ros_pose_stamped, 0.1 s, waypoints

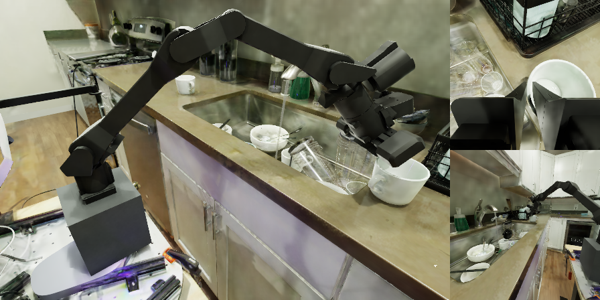R 500 -373 73, 52 -41 -75, -54 -83 8, 6. Camera -41 -500 345, 54 67 -50, 78 -63 0
pose: {position: {x: 0.4997, y: -0.3733, z: 0.0726}, orientation: {x: 0.900, y: -0.252, z: 0.327, w: 0.138}}
gripper: {position: 0.0059}

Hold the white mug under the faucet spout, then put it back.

pose: {position: {x: 0.5004, y: -0.3755, z: 0.0674}, orientation: {x: 0.900, y: -0.247, z: 0.333, w: 0.136}}
gripper: {position: 0.0000}
